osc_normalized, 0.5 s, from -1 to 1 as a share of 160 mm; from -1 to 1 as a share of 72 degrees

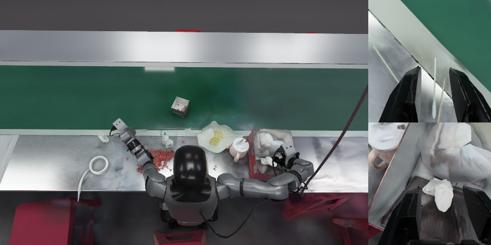R 178 -418 174, 57 22 -79, 36 -93 -1, 44. L 352 370 23, 40 35 -84, 73 -68 6, 29. Camera -183 35 1167, 47 0 -88, 2 -100 1

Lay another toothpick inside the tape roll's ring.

[0.000, 0.000, 0.000, 0.000, 0.000, 0.000, -0.13, 0.003, -0.003, -0.071, -0.004, 0.001, 0.008, 0.53]
